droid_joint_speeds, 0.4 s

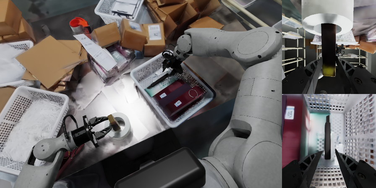R joints -162 47 115 -68 44 -20 46, 467 -318 62, 4 29 -96, 97 21 10, 43. L joints 100 -29 -72 -110 136 6 56, 291 73 174, 8 -98 -20, 100 9 -2, 36. Camera 117 6 808, 36 -16 -92, -41 -91 0

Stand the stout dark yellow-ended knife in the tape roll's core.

[0.00, 0.00, 0.00, 0.00, 0.00, 0.00, 0.00, 0.47, -0.02, -0.09, 0.07, 0.14, 0.06, 0.09, 0.04, 1.00]
